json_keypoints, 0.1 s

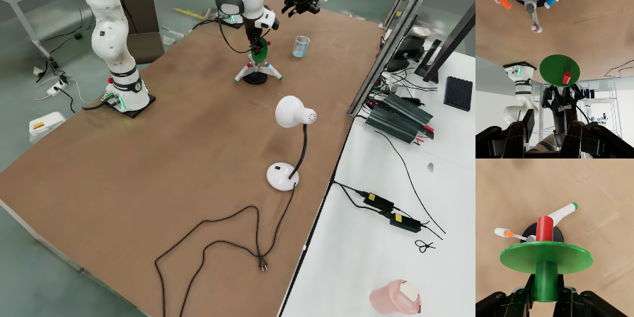R 437 -112 237, -1 38 -92, 81 -53 -23, 28. L 496 84 353, -32 -85 -41, 94 -35 -1, 41. Camera 862 -1159 882, -23 54 -81, 88 48 7
{"right": {"points": [438.5, -157.8, 348.2, 417.3, -98.8, 243.0, 456.7, -124.7, 231.8]}, "left": {"points": [535.4, 186.6, 402.6, 525.0, 73.5, 353.2, 467.9, 95.1, 353.5]}}

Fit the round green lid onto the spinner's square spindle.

{"right": {"points": [437.2, -118.9, 367.2, 440.6, -55.8, 264.7, 458.3, -64.5, 261.9]}, "left": {"points": [535.2, 186.4, 402.4, 524.7, 73.4, 353.0, 467.9, 94.8, 353.4]}}
